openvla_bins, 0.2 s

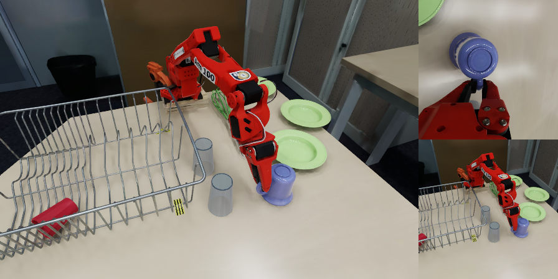R 95 79 417, 18 92 34, 29 28 -92, 6. Camera 382, 1 -75 -66

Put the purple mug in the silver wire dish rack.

130 126 126 128 128 128 0
